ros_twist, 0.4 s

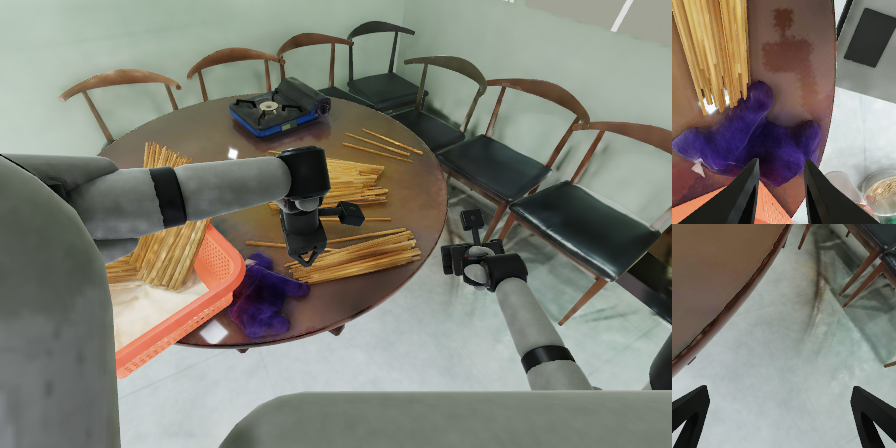R 585 -269 30, 73 -11 -67, 2 -98 18, 89. L 467 111 162, 0 -1 -100, -96 -27 0, 28. Base. Camera 64 61 661, 70 -1 -71, -1 -100 1

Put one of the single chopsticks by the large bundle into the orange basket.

right_twist: {linear: {x: 0.000, y: 0.000, z: 0.000}, angular: {x: 0.00, y: 0.00, z: 0.00}}
right_gripper: {position: 0.089}
left_twist: {linear: {x: 0.000, y: 0.000, z: 0.000}, angular: {x: 0.00, y: 0.00, z: 0.00}}
left_gripper: {position: 0.027}
cmd_vel: {linear: {x: 0.043, y: -0.020}, angular: {z: -0.010}}
